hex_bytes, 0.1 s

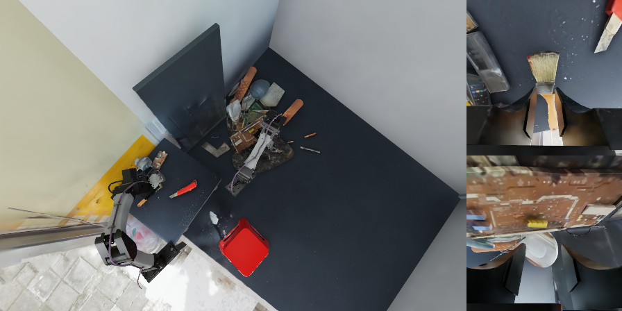R 173 1376 550, -31 92 24, -75 -8 -66, 56. L -447 1121 103, 27 94 20, 63 -2 -78, 28. Camera 1524, 0 96 26, 100 0 0

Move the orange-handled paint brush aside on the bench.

8008008008008008005957F68018237F77F2800FFF
